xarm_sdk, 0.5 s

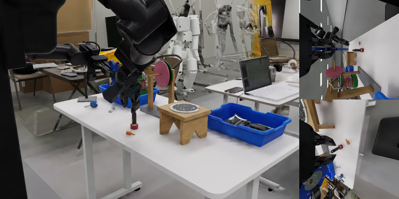R 313 -88 127, 35 47 -81, -24 88 41, 38. L 365 89 235, 1 -95 -31, 100 1 0, 12. Camera -436 -1059 540, 64 71 -30, 75 -67 -1
right.set_servo_cartesian([313.2, -87.8, 127.2, 153.0, 24.6, -176.8])
right.set_gripper_position(311)
left.set_servo_cartesian([365.0, 89.4, 234.8, -179.7, 72.1, 91.0])
left.set_gripper_position(99)

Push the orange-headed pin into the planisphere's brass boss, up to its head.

right.set_servo_cartesian([310.0, -85.0, 104.0, 160.4, 12.6, -191.0])
left.set_servo_cartesian([365.0, 89.3, 235.0, -179.5, 72.1, 91.1])
left.set_gripper_position(0)
